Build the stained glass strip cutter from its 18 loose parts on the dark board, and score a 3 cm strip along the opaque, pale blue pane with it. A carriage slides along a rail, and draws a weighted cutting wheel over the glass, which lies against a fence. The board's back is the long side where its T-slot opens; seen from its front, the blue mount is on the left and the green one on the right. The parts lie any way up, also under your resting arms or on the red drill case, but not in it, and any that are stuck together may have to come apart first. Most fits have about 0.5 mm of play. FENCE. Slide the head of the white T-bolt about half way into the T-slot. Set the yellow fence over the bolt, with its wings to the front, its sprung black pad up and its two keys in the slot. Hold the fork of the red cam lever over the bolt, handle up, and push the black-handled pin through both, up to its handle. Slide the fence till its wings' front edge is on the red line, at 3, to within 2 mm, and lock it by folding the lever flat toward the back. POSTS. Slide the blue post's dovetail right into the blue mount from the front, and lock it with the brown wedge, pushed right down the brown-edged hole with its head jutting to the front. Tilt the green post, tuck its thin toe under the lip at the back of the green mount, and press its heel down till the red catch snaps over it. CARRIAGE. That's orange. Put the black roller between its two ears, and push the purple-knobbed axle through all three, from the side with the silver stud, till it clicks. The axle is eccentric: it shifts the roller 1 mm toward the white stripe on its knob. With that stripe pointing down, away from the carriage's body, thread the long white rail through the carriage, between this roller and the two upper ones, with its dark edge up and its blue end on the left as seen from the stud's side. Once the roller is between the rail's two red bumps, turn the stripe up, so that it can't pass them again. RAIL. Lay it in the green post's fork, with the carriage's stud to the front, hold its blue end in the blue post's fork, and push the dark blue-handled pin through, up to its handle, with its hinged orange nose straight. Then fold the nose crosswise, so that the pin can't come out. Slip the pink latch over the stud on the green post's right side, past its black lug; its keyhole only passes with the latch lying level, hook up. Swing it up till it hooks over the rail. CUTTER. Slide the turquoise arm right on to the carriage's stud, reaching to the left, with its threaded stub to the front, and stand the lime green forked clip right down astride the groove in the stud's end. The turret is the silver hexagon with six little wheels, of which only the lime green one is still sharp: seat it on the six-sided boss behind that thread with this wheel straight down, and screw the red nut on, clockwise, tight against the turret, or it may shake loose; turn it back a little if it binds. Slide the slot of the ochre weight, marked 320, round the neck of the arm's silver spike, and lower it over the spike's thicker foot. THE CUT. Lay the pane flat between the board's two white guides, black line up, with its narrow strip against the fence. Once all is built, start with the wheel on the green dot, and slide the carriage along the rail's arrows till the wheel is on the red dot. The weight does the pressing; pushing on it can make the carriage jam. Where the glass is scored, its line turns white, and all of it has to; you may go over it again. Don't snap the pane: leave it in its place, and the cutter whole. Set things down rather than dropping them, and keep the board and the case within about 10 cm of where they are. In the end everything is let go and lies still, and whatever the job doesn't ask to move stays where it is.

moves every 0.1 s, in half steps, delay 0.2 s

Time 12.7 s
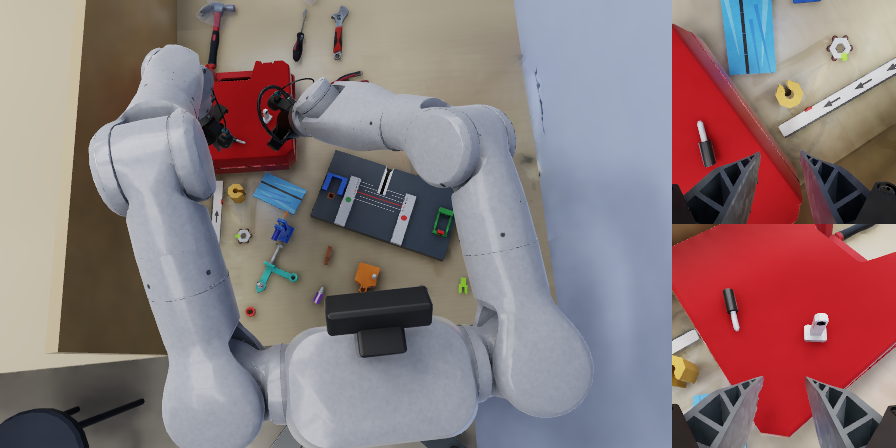C573 R463728382452582532556501583029e541629320 L430722362498600495451494413028e449611304

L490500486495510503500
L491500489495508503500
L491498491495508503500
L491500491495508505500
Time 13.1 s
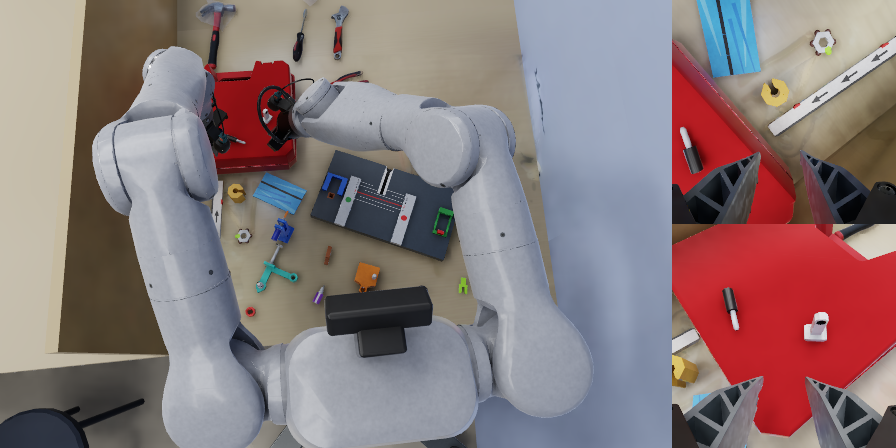C573 R463728382452582532556501583029e541629320 L428722359495599491446490417028e450611305

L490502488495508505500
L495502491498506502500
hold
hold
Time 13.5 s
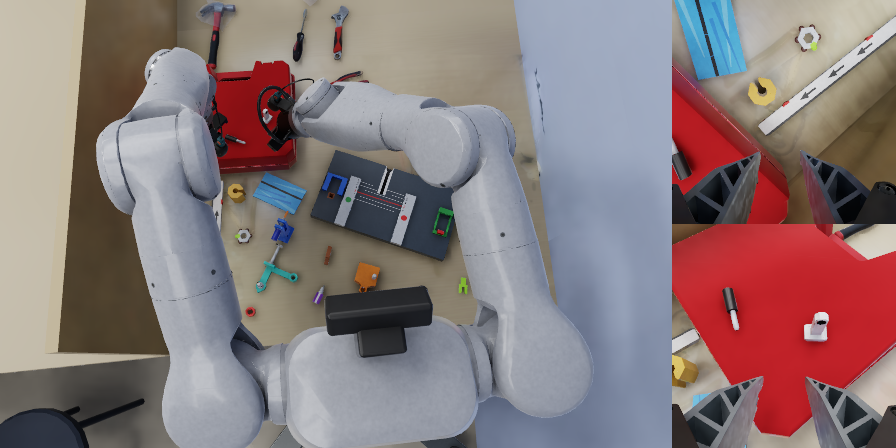C573 R463728382452582532556501583029e541629320 L427723357492599489441486420028e451611305

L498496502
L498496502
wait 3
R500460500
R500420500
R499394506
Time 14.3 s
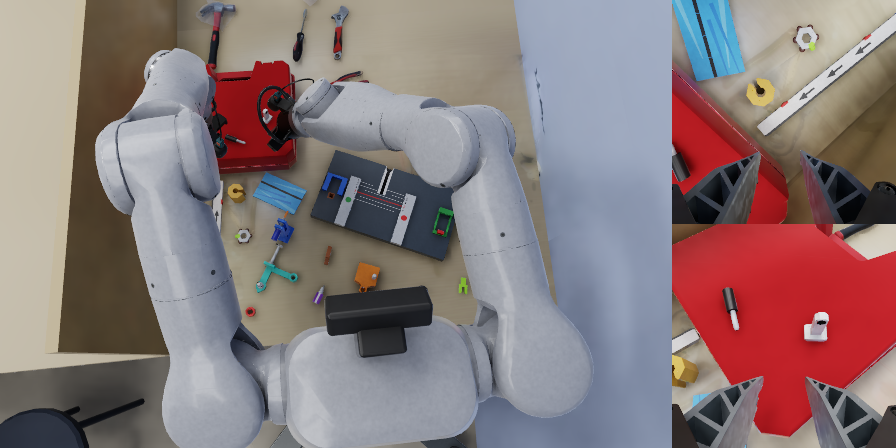C573 R463728381452582531556501583029e541628319 L427722357492599489441486420028e450611305

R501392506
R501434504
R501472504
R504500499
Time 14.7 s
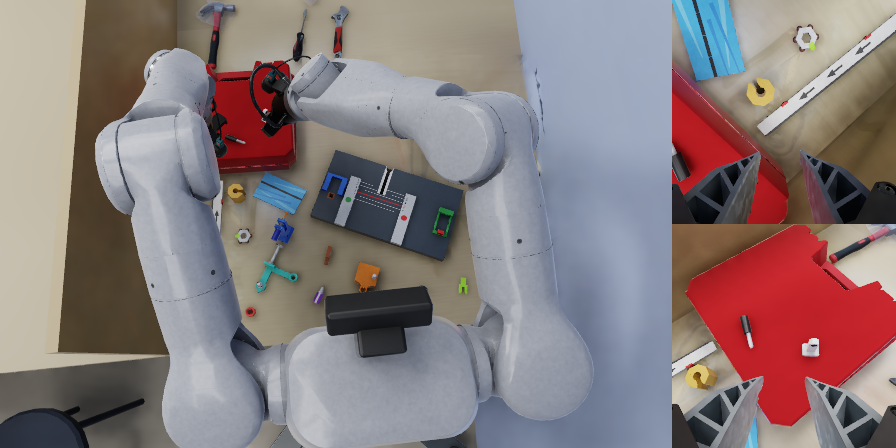C573 R463710381453582531556501583029e544618317 L427722357492599489441486420028e450611305

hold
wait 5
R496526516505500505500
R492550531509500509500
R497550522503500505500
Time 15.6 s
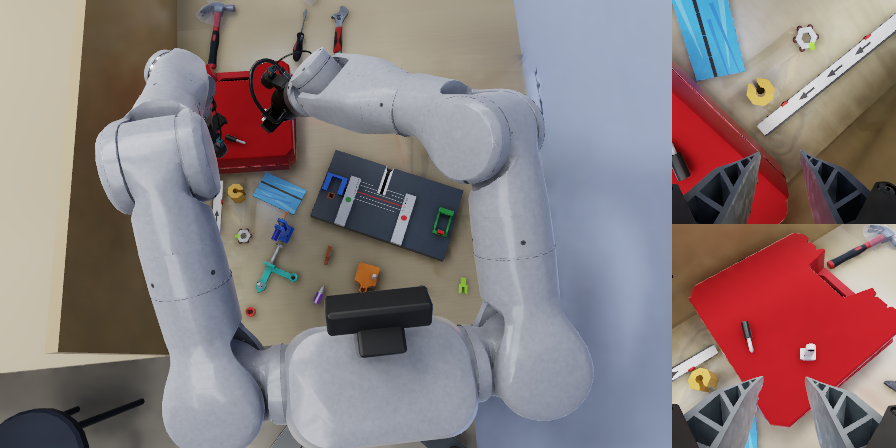C573 R463709382451581532556500583029e544617317 L427722357492599489441486420028e450611305

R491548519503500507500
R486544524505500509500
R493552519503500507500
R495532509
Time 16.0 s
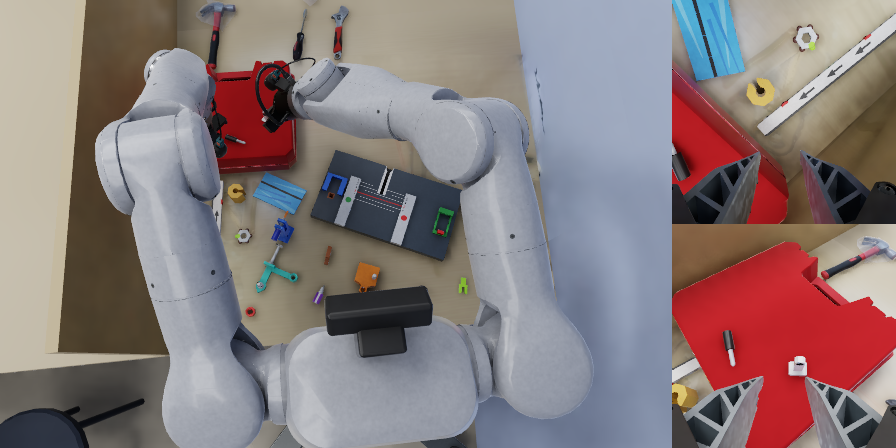C573 R461718389446576536556500583029e543626319 L427722357492599489441486420028e450611305

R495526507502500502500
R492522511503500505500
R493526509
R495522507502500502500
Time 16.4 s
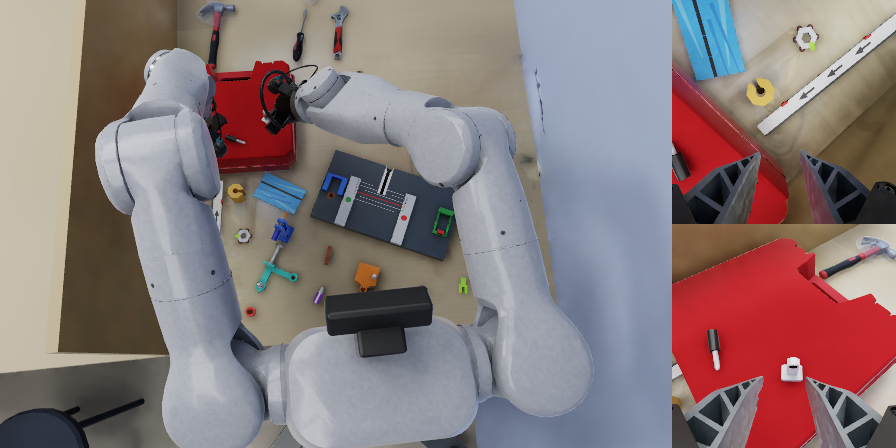C573 R460723391444574538556500583029e542632321 L427722357492599489441486420028e450611305

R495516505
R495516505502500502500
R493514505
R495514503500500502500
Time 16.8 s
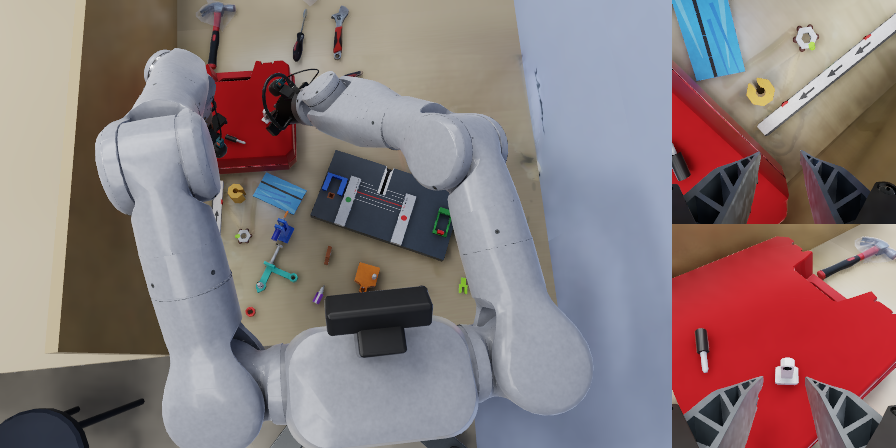C573 R460727393443572539556500583029e541637321 L427722357492599489441486420028e450611305

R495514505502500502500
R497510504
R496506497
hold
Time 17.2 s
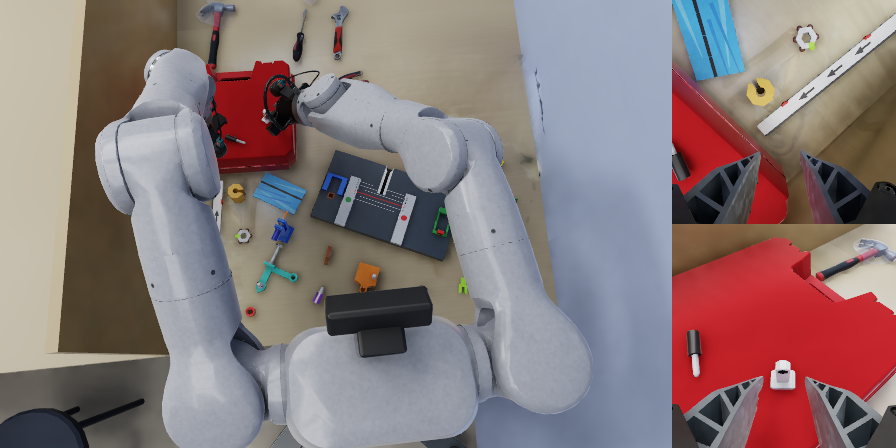C573 R459729394442571540557500582029e541639321 L427722357492599489441486420028e450611305

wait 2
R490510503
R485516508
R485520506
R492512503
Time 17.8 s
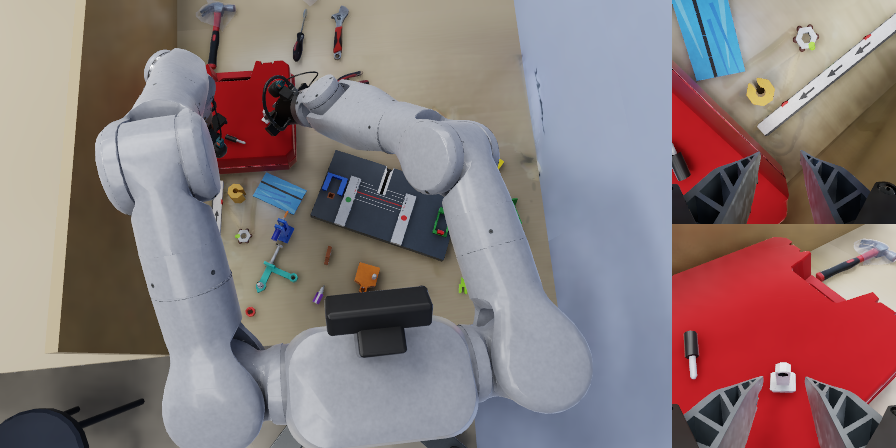C573 R458730395442571540557500582029e540642321 L427722357492599489441486420028e450611305

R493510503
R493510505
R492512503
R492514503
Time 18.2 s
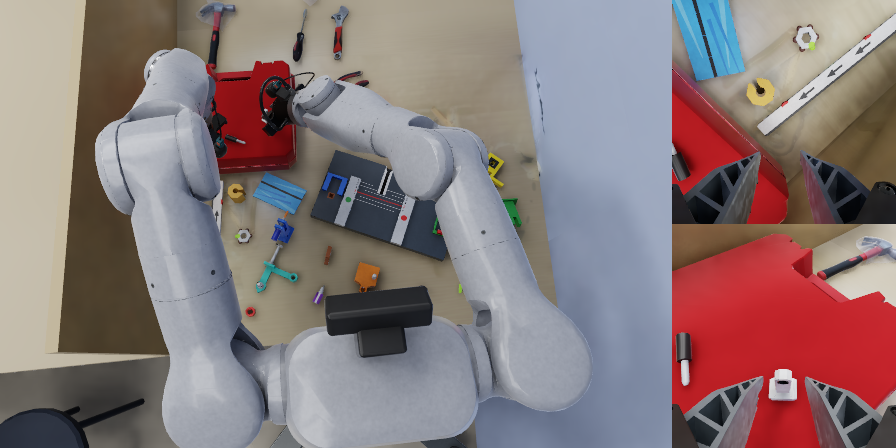C573 R456732396442571540557500582029e538646320 L427722357492599489441486420028e450611305

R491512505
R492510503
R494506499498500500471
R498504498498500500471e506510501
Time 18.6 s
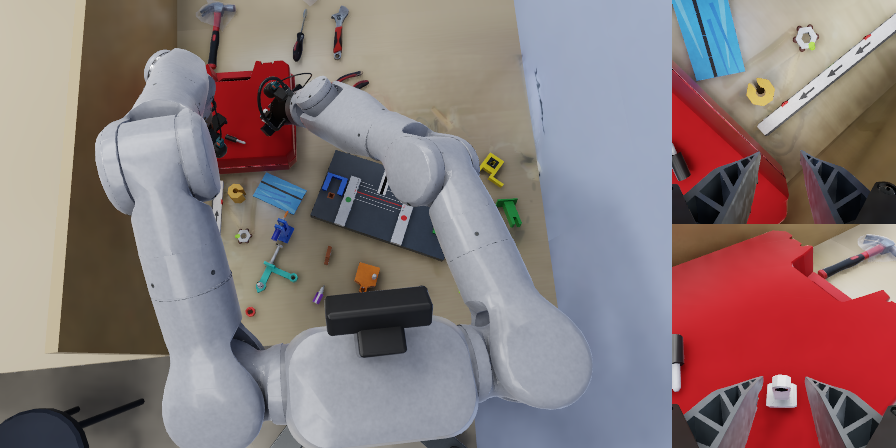C573 R455734398442571540557500582029e536649320 L427722357492599489441486420028e450611305

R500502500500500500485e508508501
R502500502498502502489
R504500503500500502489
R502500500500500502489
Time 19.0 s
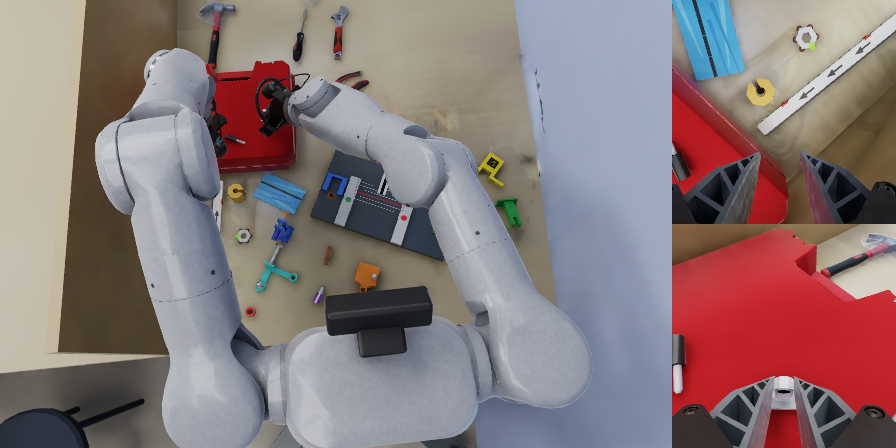C573 R454734397442571540556500583012e536651319 L427722357492599489441486420028e450611305

hold
hold
hold
hold
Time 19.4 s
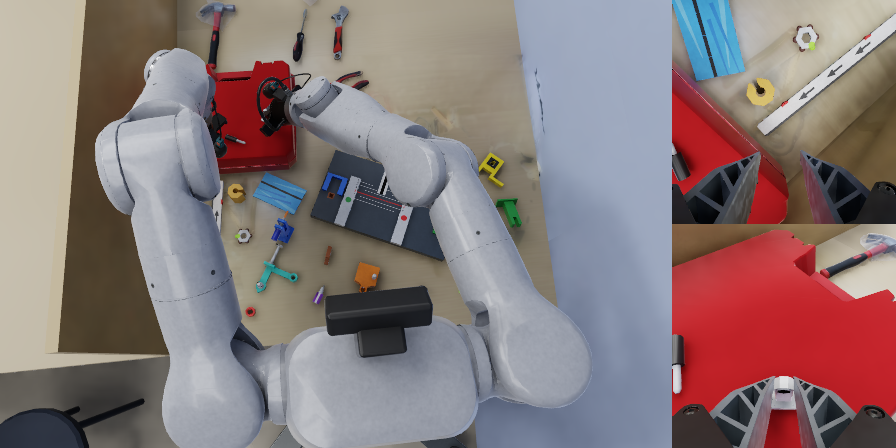C573 R455734397441571540556500583012e537650320 L427722357492599489441486420028e451611305

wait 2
R500476500 L501504504500516500500
R500450500 L503504510500532500500
R529458498502498500490 L507506509498532500500
R558484492502494500490 L507506507500528500500
R579506487498494498490 L507506507500526500500
R553502495 L508504503498514500500e484500498
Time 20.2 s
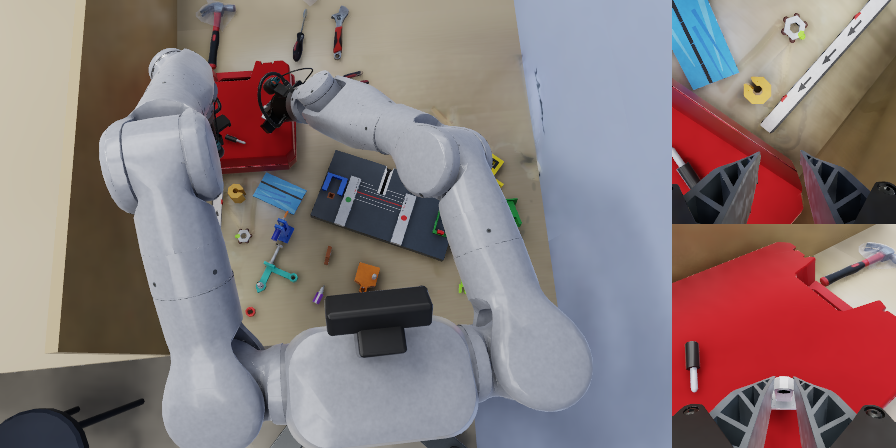C573 R457729396440570539555501584012e540644321 L426723359489599490427486433028e451611305

R549502495500498500490 L507504505500514500500e480500497
R558506488502494500490 L509506507501522496500
R579514487500494500490 L509504507500526498500
R551506493 L507502505500514498500
